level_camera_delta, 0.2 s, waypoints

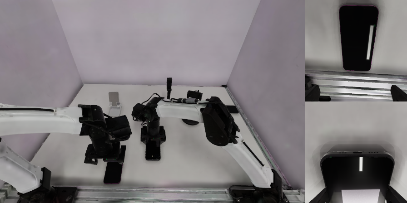R 7 645 427, 1 100 0, 100 -1 0, 72. L -168 557 279, -2 100 -1, 100 2 3, 94. Camera 661, 0 66 75, 100 -1 0

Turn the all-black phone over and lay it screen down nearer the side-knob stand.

R500500500499500500487 L500500500500500500501
